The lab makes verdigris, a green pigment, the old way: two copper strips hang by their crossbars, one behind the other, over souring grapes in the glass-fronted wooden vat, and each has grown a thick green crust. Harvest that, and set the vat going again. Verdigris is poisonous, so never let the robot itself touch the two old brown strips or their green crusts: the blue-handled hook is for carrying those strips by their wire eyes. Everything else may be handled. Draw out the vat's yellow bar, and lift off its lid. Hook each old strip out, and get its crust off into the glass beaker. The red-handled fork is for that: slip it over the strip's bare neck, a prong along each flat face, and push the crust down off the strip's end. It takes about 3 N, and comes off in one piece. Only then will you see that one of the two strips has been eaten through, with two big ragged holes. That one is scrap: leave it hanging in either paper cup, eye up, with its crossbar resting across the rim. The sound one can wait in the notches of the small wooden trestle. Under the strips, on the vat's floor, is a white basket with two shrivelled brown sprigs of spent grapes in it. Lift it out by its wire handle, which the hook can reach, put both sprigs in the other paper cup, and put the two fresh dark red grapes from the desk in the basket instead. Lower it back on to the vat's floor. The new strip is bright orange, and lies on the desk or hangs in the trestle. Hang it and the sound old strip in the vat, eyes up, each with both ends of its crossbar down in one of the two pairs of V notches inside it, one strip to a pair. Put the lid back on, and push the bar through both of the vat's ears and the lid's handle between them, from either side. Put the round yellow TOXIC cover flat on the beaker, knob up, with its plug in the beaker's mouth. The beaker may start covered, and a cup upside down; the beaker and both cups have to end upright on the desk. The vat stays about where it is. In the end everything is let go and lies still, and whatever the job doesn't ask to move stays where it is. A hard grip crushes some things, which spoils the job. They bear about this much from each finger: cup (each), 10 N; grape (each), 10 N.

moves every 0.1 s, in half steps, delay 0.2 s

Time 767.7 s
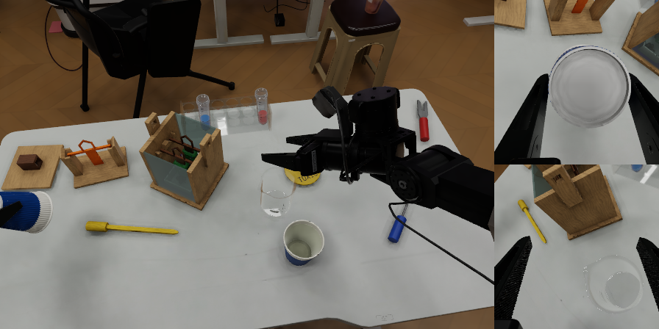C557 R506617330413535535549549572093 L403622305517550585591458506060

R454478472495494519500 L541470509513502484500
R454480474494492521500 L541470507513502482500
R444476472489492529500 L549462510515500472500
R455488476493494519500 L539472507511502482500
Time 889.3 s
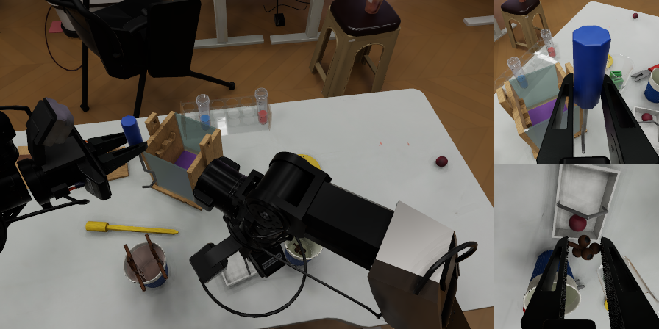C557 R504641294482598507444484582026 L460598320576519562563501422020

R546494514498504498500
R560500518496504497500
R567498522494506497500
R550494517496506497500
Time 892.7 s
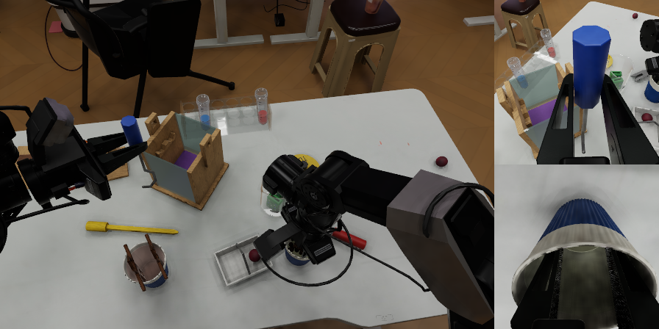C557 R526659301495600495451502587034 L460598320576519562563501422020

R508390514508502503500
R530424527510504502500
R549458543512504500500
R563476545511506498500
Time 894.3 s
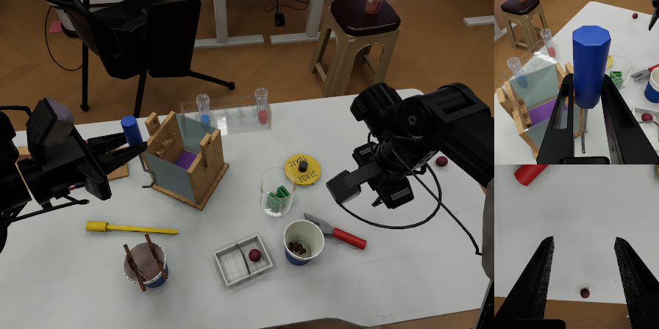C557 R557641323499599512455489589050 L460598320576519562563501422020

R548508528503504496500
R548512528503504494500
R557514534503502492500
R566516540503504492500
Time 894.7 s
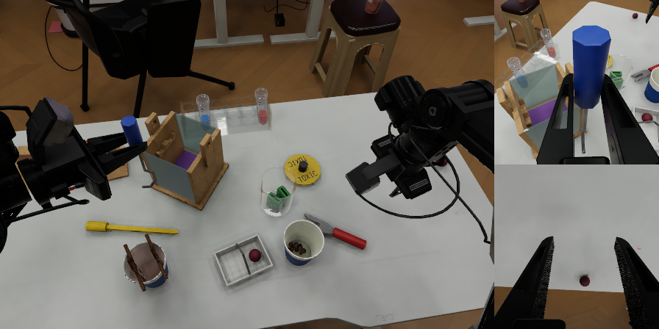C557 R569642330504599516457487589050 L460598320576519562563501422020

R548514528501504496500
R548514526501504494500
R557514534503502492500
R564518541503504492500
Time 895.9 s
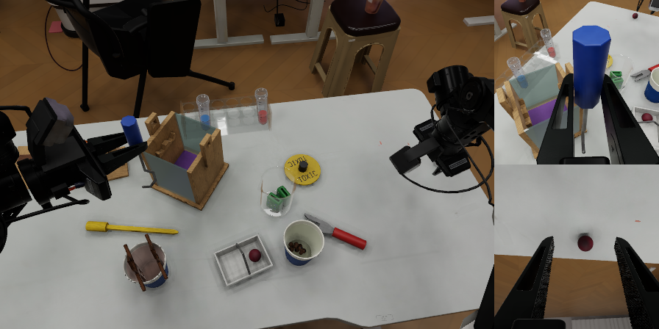C557 R598651347518596519459489591050 L460598320576519562563501422020

R546522526501504494500
R537520523501502494500
R533520520501502492500
R533518518501502492500
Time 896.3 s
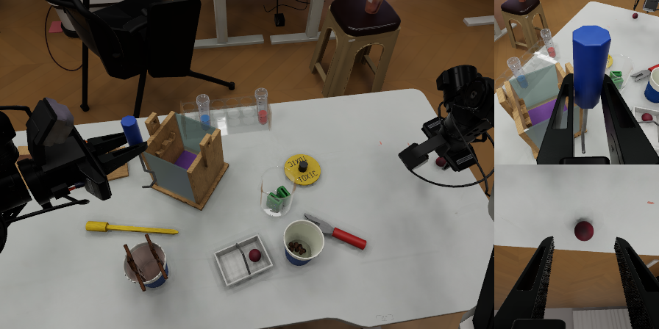C557 R607655353523595520460490591050 L460598320576519562563501422020

R526518513501502494500
R522512512
R517510509501502496500
R517510507
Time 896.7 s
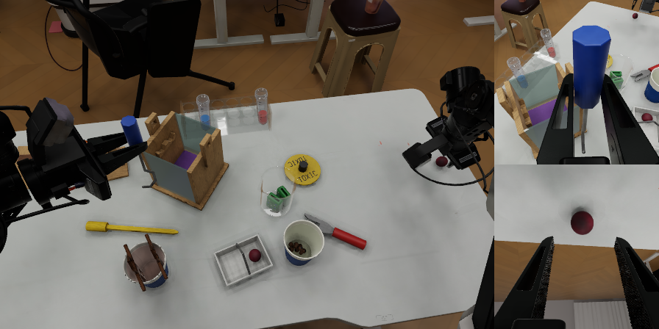C557 R612658356527594521461490591050 L460598320576519562563501422020

R515508509
R515508509501500496500
R515508507
R511506504
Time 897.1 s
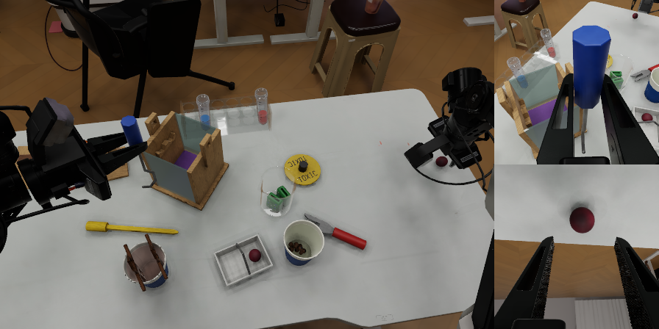C557 R615660358529593522461491592050 L460598320576519562563501422020

R508504501
R504502501
hold
hold
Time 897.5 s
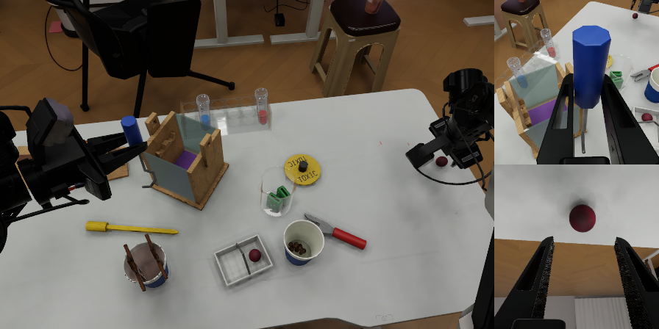C557 R616661359529593522461491592050 L460598320576519562563501422020

R508516503
R509530506
R510536504
R504524499
R504518501
R506516503500502498500
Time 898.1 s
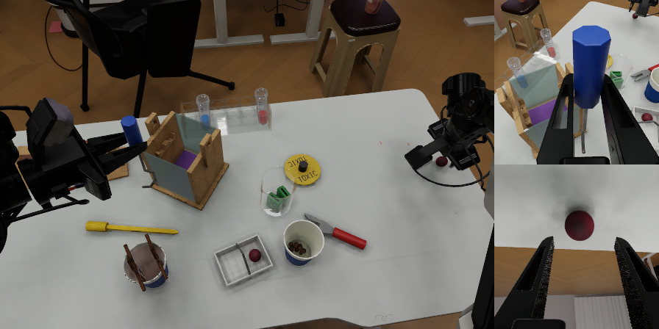C557 R617665360530593522461491592050 L460598320576519562563501422020

R506518501
R504518499
R504518499
R504516501
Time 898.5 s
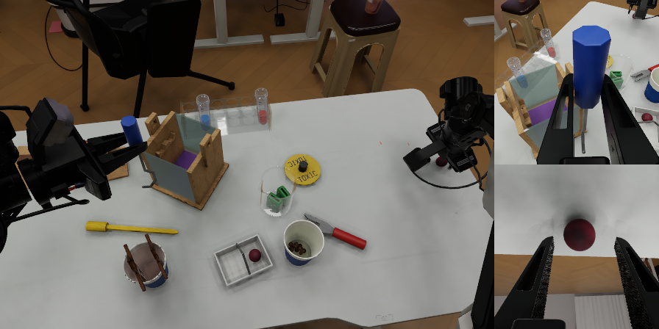C557 R618668361531593522461491592050 L460598320576519562563501422020

R504514501
R502510500498500500495
R502504498498500500495
R500502498500500502495
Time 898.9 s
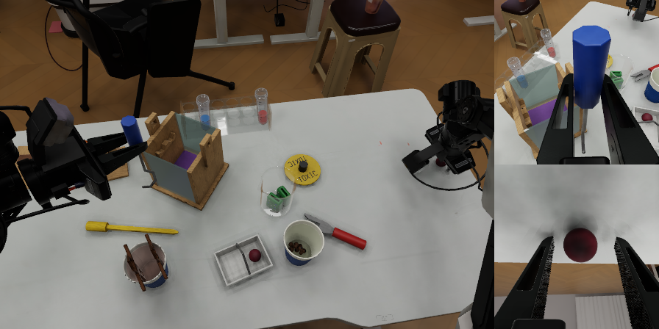C557 R619670361531593522462491592047 L460598320576519562563501422020

R500504498500500502495
R500502498498500500495
R500500498500500500495
R498504498500500500495
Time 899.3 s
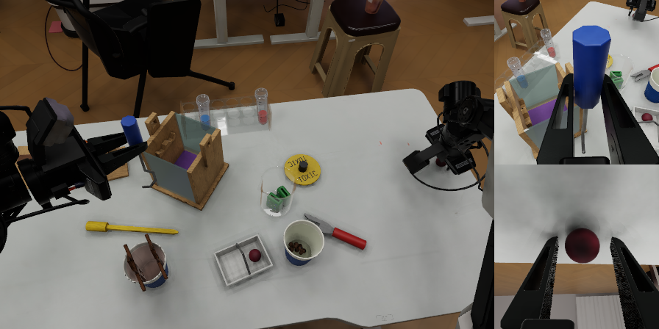C557 R619670361531593522462491592041 L460598320576519562563501422020

R500500500500500500495
R498500500500500500495
R498500500500500500495
R500502500500500500495
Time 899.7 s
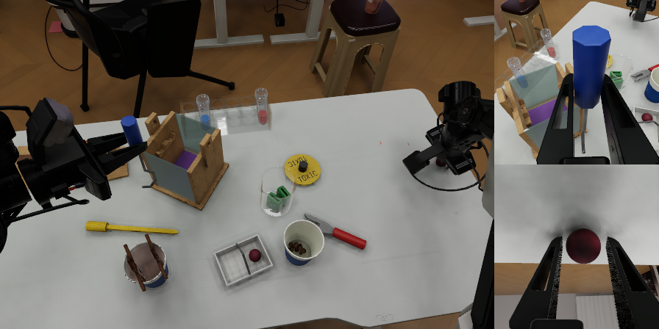C557 R619670361531593522462491592034 L460598320576519562563501422020

R500500500500500500495
R500500500500500500495
R500500500500500500495
R500500500500500500495
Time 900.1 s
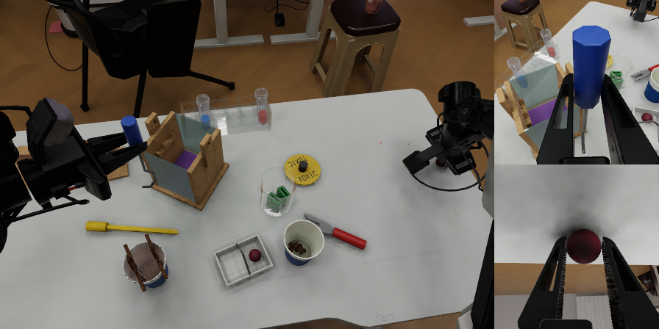C557 R619670361531593522462491592027 L460598320576519562563501422020

R500500500500500500495
R500500500500500500495
hold
hold
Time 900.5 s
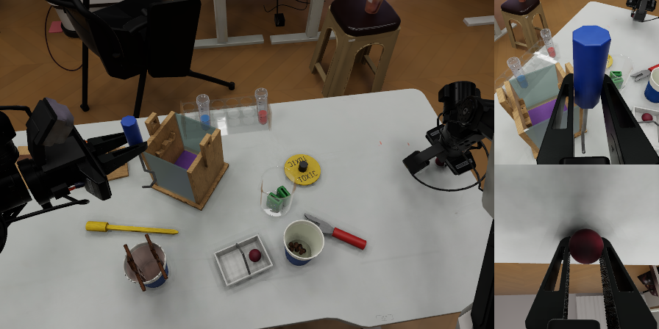C557 R619670361531593522462491592022 L460598320576519562563501422020

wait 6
R490460496502498502500
R481422493
R452404482507496509500
R425402475514494515500
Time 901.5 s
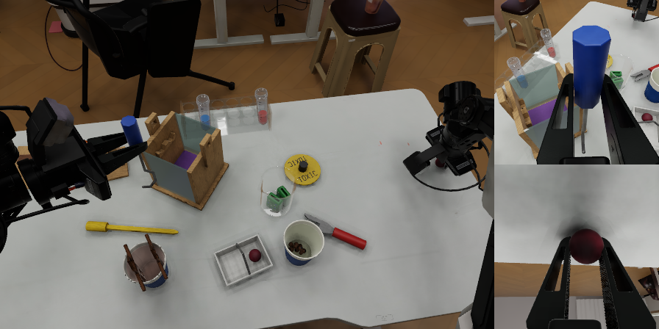C557 R618666358530594519462494592022 L460598320576519562563501422020

R412414459512492514500
R411424452508492514500
R422440456504494513500
R435452463504494511500
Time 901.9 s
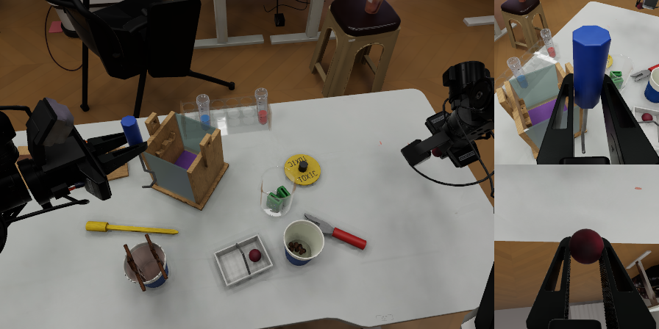C557 R601648351518594528459481589022 L460598320576519562563501422020

R441460466502494511500
R460474475501496506500
R460472475501496506500
R449470467501496508500
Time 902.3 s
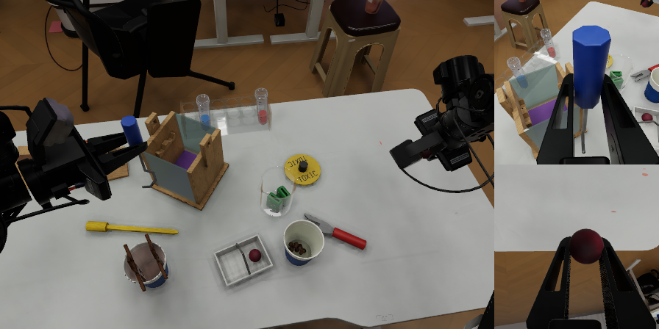C557 R591642346511595529458478588022 L460598320576519562563501422020

R437466463501496508500
R456474474501496506500
R456480474501496506500
R449478467501498508500
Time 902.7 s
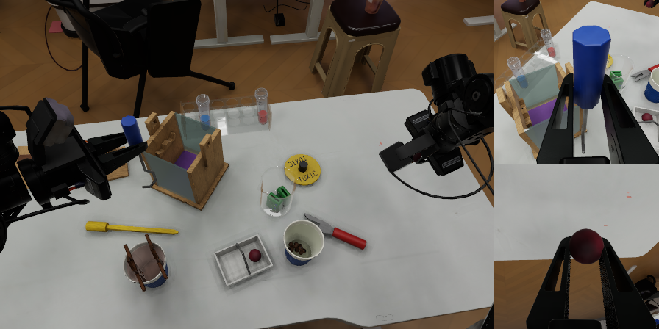C557 R580637340505596529458476587022 L460598320576519562563501422020

R436474459499494508500
R456480470499494506500
R454484472499496506500
R447484467499498508500
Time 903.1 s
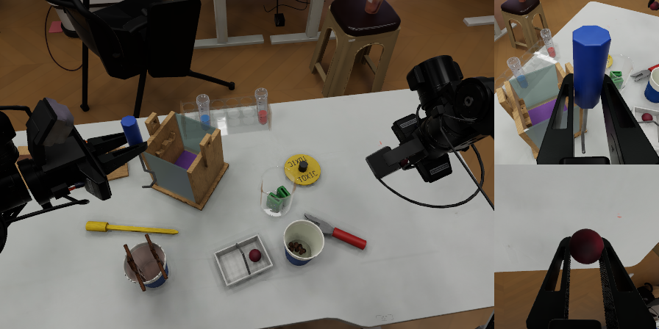C557 R571634334500596528457475587022 L460598320576519562563501422020

R434482458497494508500
R454486470499496504500
R454492470497496504500
R445492466497496508500
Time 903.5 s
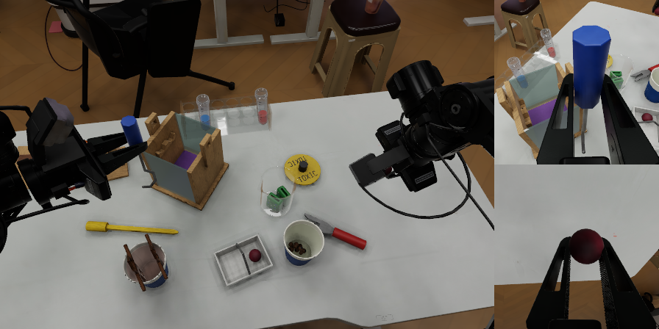C557 R561632328496597525456475587022 L460598320576519562563501422020

R434492458495494507500
R454494470497496506500
R454498472497496506500
R447500467495498505500
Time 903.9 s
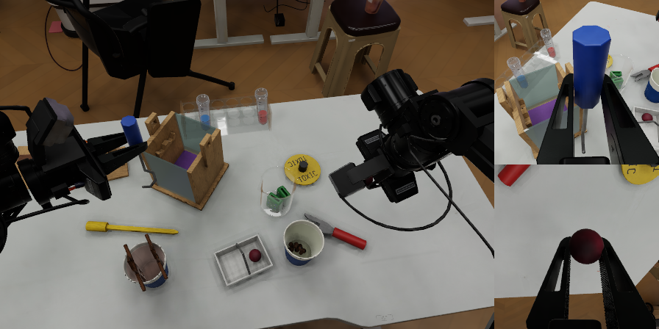C557 R550631321490597522457476587022 L460598320576519562563501422020

R432502458495494505500
R452502470495496503500
R454506472495496505500
R446514471493498505500
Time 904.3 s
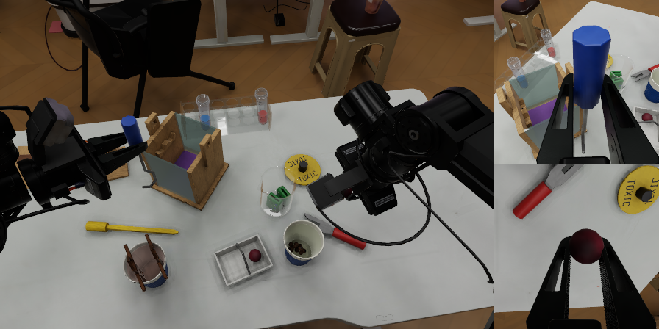C557 R540631315486597519456477587022 L460598320576519562563501422020

R433518462493496505500
R454512474495496503500
R455516476493496503500
R446522472491498503500
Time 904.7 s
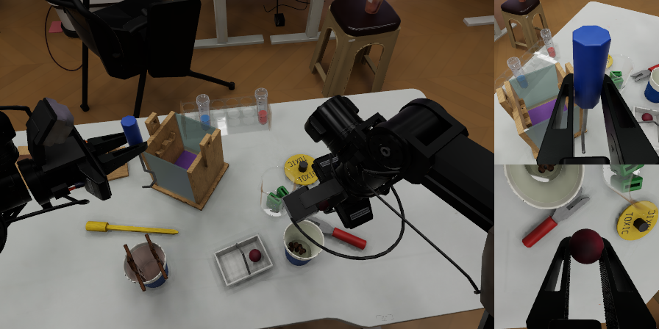C557 R530634309483597514456479587022 L460598320576519562563501422020

R435528467489496502500
R453518476493496503500
R455520480495496503500
R447528477493498503500
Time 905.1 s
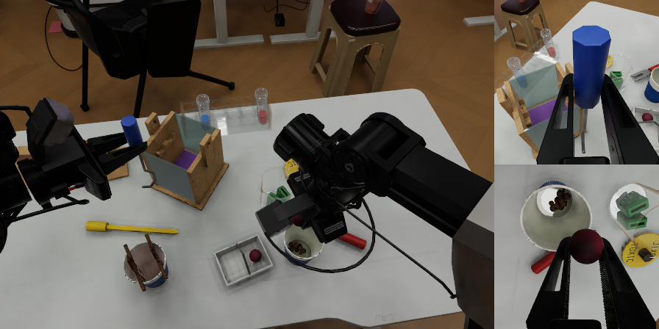C557 R520639304482598508455484588022 L460598320576519562563501422020

R438536471489496502500
R457528480492496501500
R458530485494498501500
R448536483492500501500
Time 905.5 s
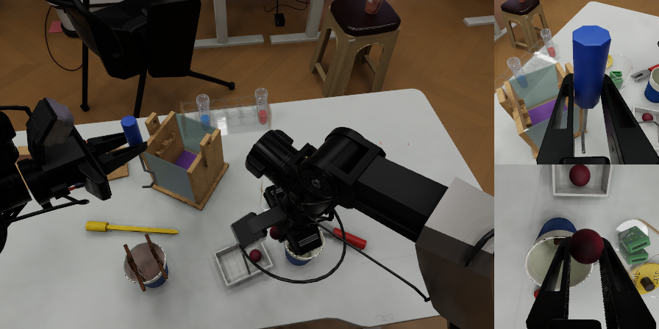C557 R511644300480598502454489588022 L460598320576519562563501422020

R443538478491498503500
R458534483494498501500
R467528488496498499500
R469524491496498501500
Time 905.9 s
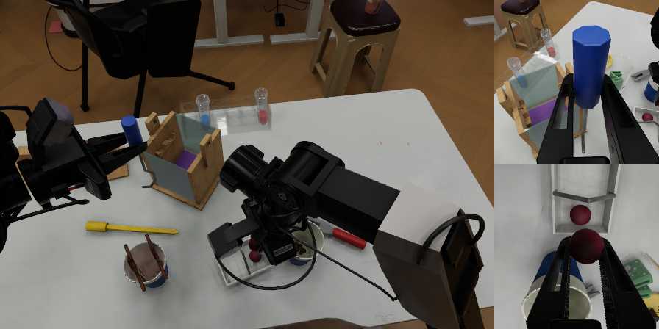C557 R501652296480598497454493589022 L460598320576519562563501422020

R471522491496498501500
R477522494496500499500
R481516495496500501500
R485512495
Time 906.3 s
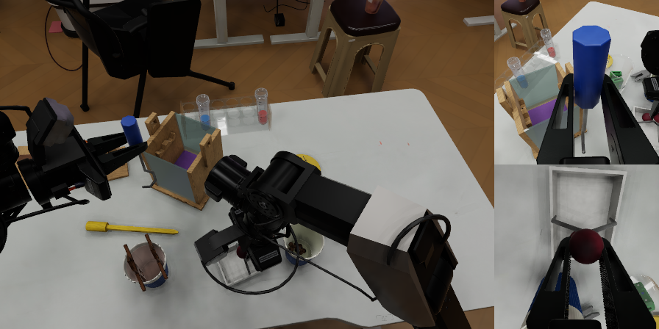C557 R497655295479598494454495589022 L460598320576519562563501422020

R487510496
R487510496498500500500
R487510496
R489510496498498500500
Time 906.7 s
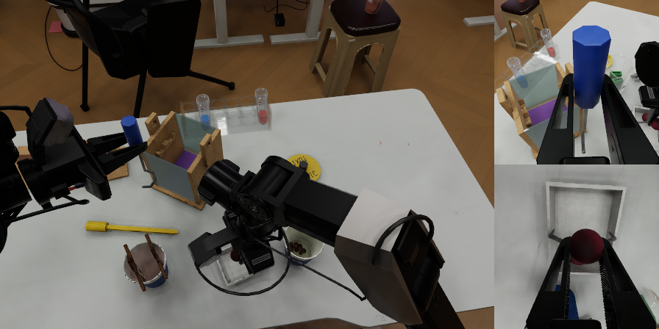C557 R494658295478597492454496589022 L460598320576519562563501422020

R490506496
R494502497
hold
hold
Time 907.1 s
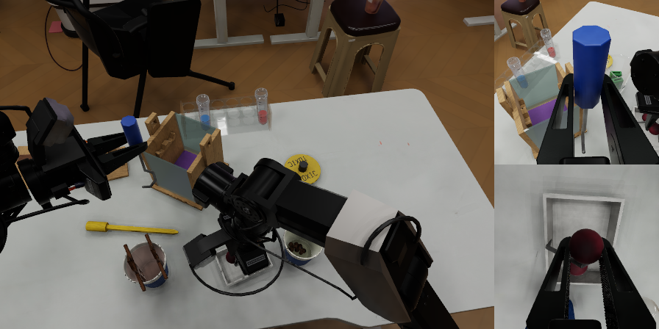C557 R493659294479597491453497588022 L460598320576519562563501422020

hold
R498512498
R496526497
R497534495
R497536495
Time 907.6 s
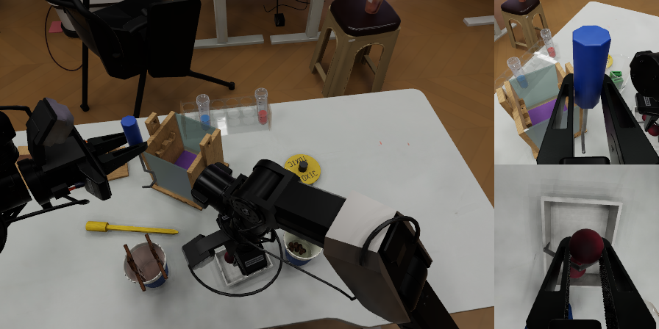C557 R492661294478597492453497588022 L460598320576519562563501422020

R497536495
R496536497
R498522498
R500510498
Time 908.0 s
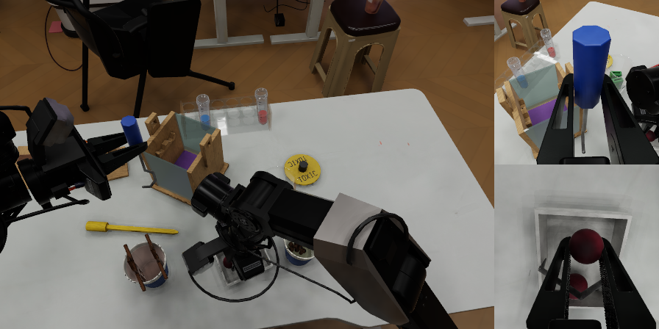C557 R491668294478597492453497588022 L460598320576519562563501422020

R500502500500502500512
R500500500500502500512
R498500500500500500507
hold
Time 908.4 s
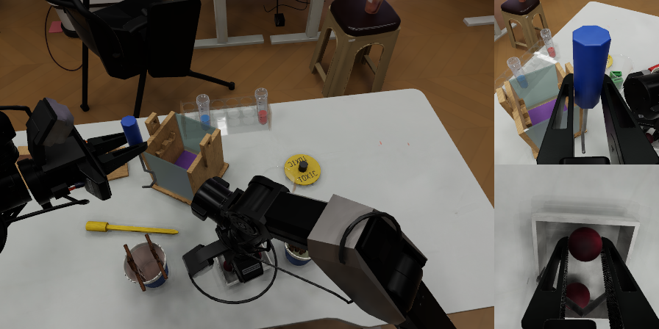C557 R491669294478597491453497588032 L460598320576519562563501422020

hold
hold
R506470501
R510440504
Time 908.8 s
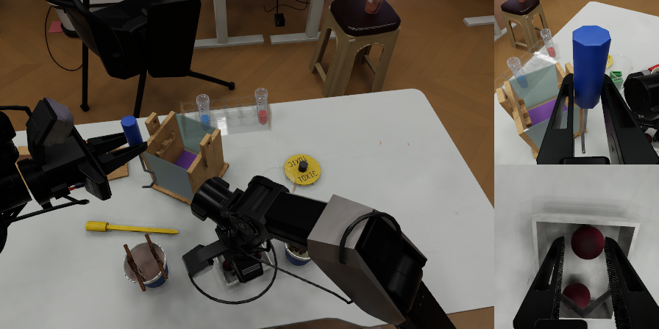C557 R491669293479597491453498588032 L460598320576519562563501422020

R505436505
R509432506503500505500
R519430505
R521428506503502505500
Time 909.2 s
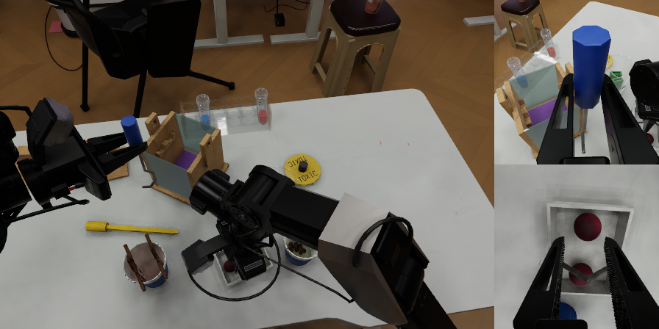C557 R493659293480597490453499588032 L460598320576519562563501422020

R534436504505502507500 L526506488500504500490
R551446499505500505500 L553514477500508500490
R563448497 L568520469498512502490
R541466499 L544508477500510500490
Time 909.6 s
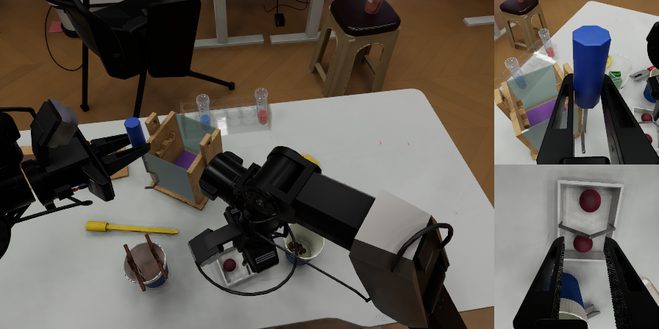C557 R501646292477597493453495588032 L466601318578521559560500420020

R547478496 L544504479502508500490
R562480492 L555508477502508500490
R575476490 L570514469500510500490
R549478496 L546510479500506500490
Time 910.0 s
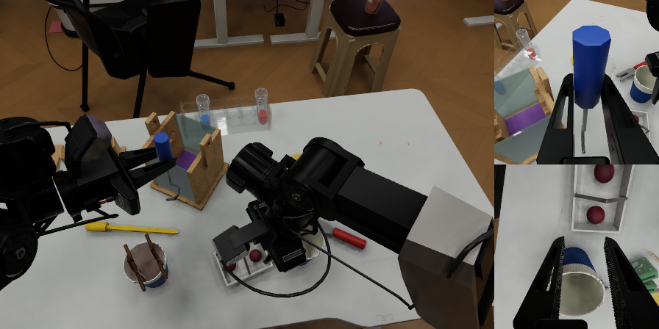C557 R509642291478597493453496588032 L475603314581521555556500417020

R550488492498500500500 L546508479502508500490
R561492488496498497500 L554510479502506498490
R575492486495500495500 L570516471500510498490
R550488490 L546514479500508500490
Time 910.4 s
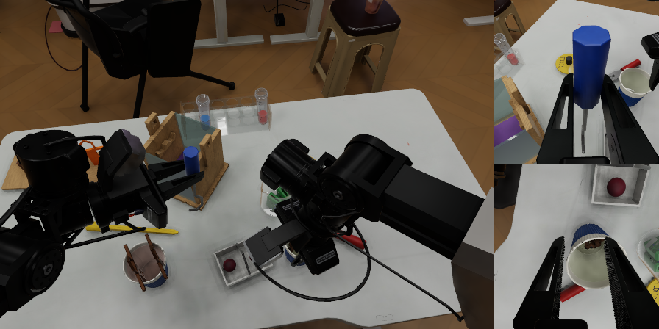C557 R520639290478597492452496588032 L485605310583520552553501415020

R523494496 L546516481500506500490
R504498499 L554524481500506500490
L564528472498510500490
L542520481498506500490
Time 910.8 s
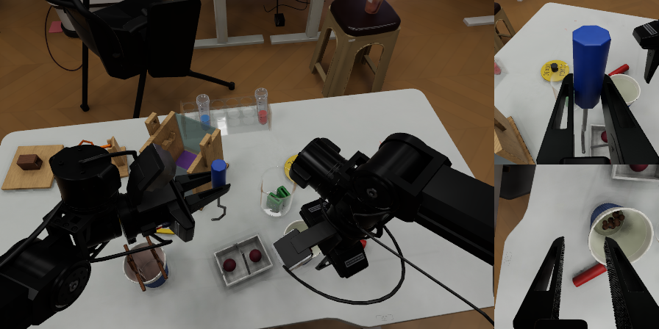C557 R527637288479597491453497588032 L495608306586520548549502413020

L531520487500504500490
L526524490500504500490
L526524488
L520518491500504500490
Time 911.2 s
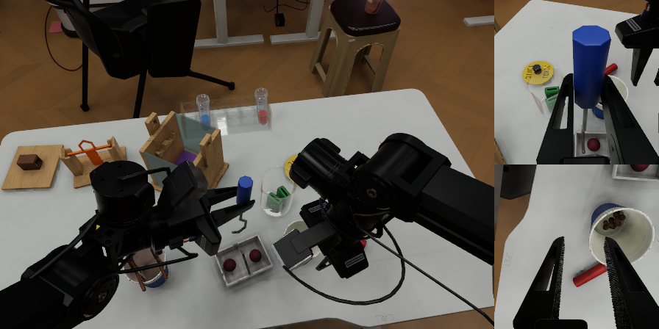C557 R527637288478597491452498588032 L503613303587520544545501411020

L517518493
L513512494
L514510492500502500490
L511510494
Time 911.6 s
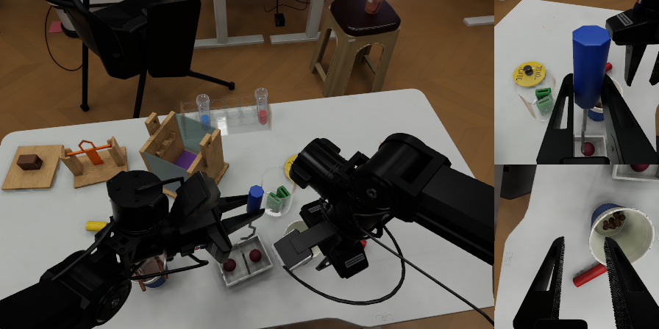C557 R527637288478597491452498588032 L505616302588520543544501410020

L513508496500502500490
L511510496
L507506497
hold
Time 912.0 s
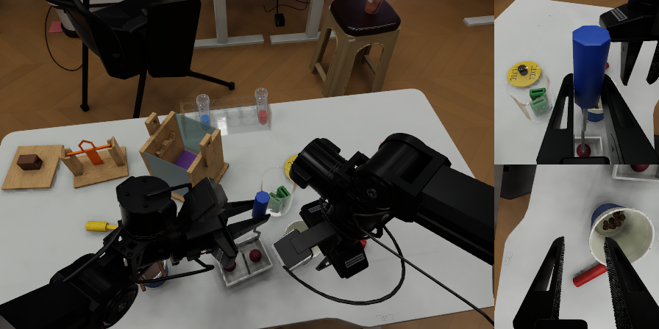C557 R527637288478597491452498588032 L507618300588521542542501409020

hold
hold
hold
hold
hold
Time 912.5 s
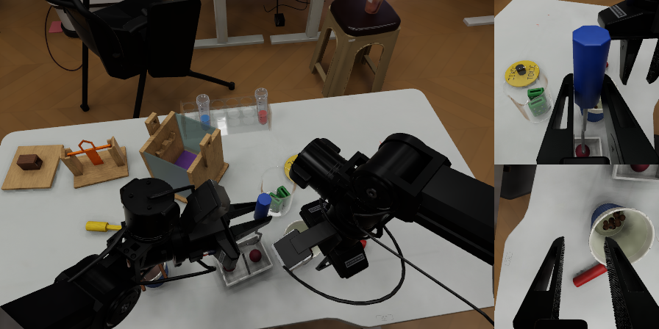C557 R527637288478597491452498588032 L508619300588521542543501409020

L500530500
L500560500
L498562498
L498556498
L500546500
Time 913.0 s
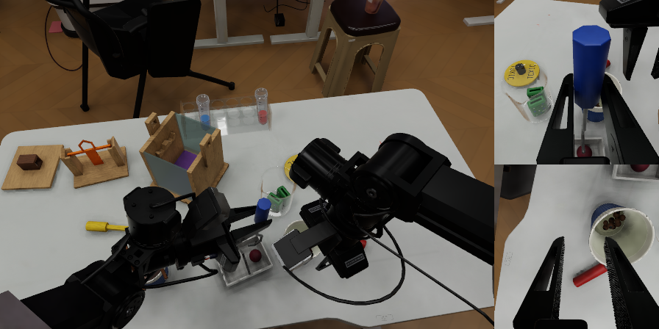C557 R527637288478597491452498588032 L508627300588521542543500410020

L500526500
L498514500
hold
hold
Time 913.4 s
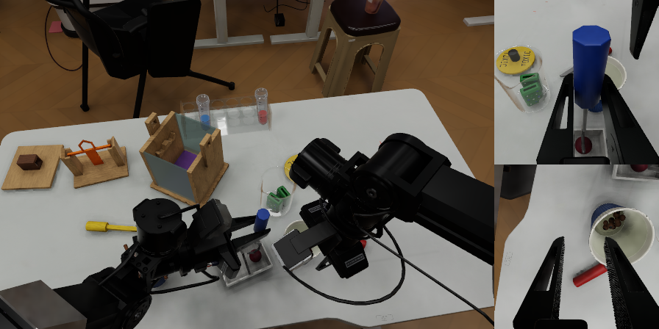C557 R527637288478597491452498588032 L508633300588522542543500410020

L477498490
L457498480
L464496486
L485496495
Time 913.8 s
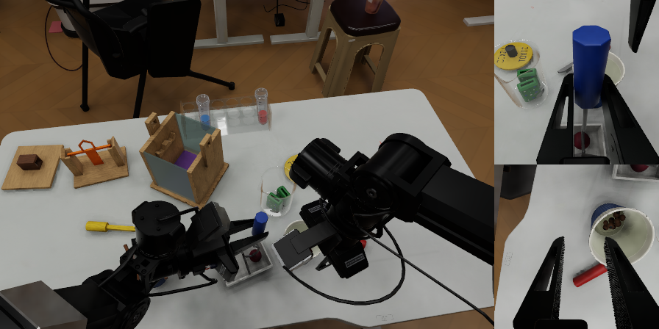C557 R527637288478597491452498588032 L504633298589522541542499409020

L498486500
L502474500
L502460500
L500456502503502496490
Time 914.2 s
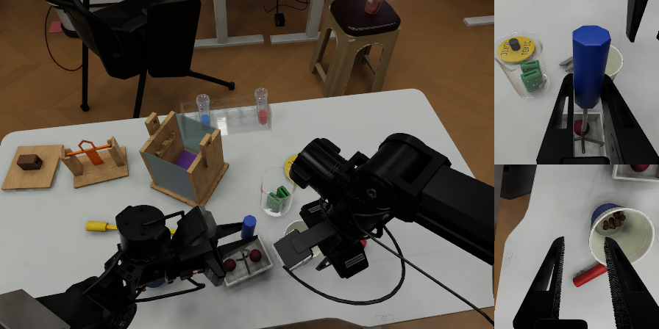C557 R527637288478597491452498588032 L502631298588522542543499410020

L490430498506502489490
L483406493509500483490
L473388502512484490490
L468388507509470497490
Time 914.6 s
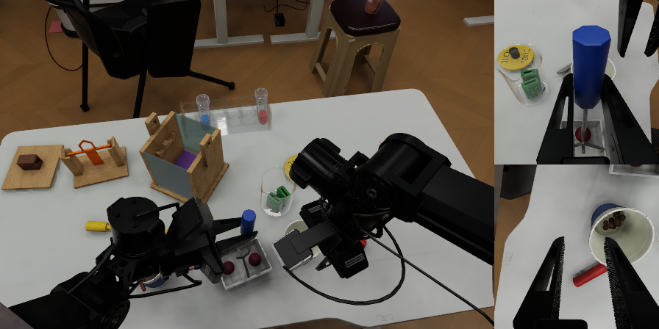C557 R527637288478597491452498588032 L501621297589518541542497409020

L465388512506464499490
L463386514506464499490
L456386523506464499490
L451384528506466499490
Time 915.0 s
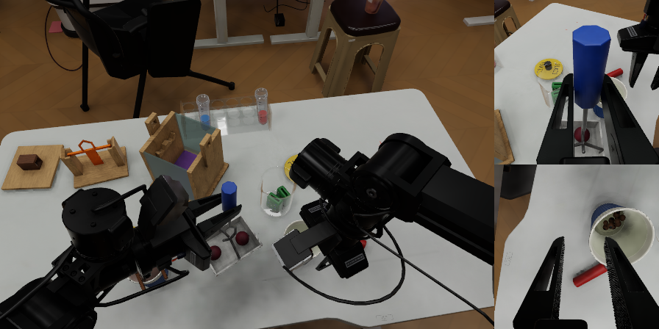C557 R527637288478597491452498588032 L493603301576518563564499423020

L443386539506468499490
L437388548506468499490
L431398559506468499490
L432408565504470499490
